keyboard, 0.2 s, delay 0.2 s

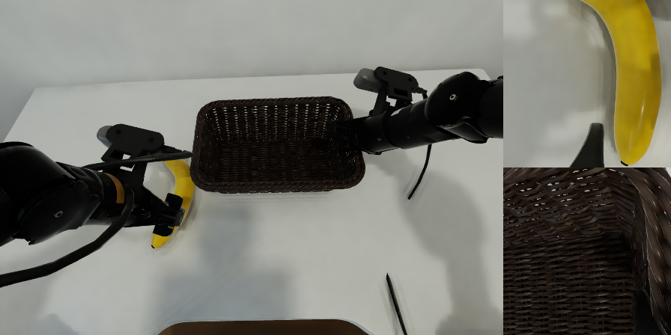R 164 408 313, -27 85 45, 95 30 1, 12. L -164 386 175, 10 94 33, 95 0 -30, 74. Camera 486, -3 84 54, 100 3 0

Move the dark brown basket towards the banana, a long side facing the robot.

R> x12 L> x1
